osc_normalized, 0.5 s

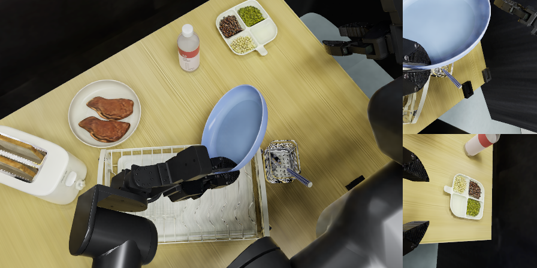R 351 -318 213, 68 18 -71, 15 -98 -11, 60. L 207 112 273, -24 -76 -61, -95 32 -3, 5. Camera 107 256 1056, 25 -17 -95, -56 -83 0

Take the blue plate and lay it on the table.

[-0.165, 0.335, 0.200, 0.286, 0.526, -0.349, 0.24, 0.281, -0.318, -0.143, 0.404, -0.561, -0.257, 1.00]
